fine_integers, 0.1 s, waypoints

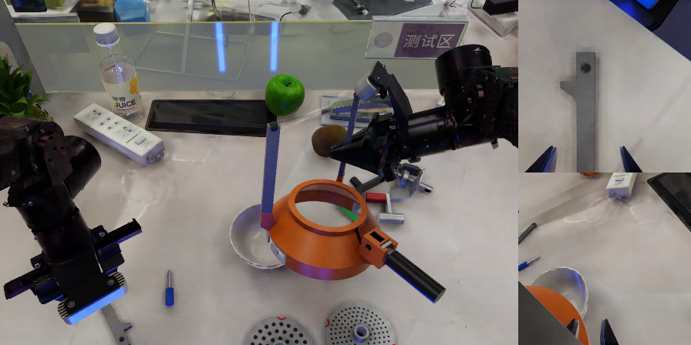R 485 -144 158, 20 84 -51, 89 -37 -28, 14. L 330 192 41, -28 -17 -95, -55 84 1, 38. Camera 71 -26 604, 65 -1 -76, -1 -100 0
48471,-14408,15794,-19509,-10858,-8557,1402,33009,19211,4099,8110,-26988,1244,3809

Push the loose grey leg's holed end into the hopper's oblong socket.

48522,-14397,15929,-19536,-10934,-8576,0,32991,18695,1622,8128,-27088,1550,3902
